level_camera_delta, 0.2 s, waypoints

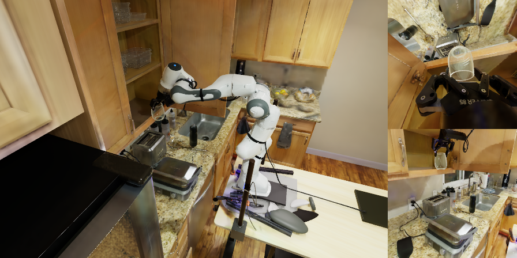R -227 628 1218, -38 86 34, -66 1 -75, 72. Camera 1226, 0 55 84, 100 0 0

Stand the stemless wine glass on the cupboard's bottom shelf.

R494481495502499503460
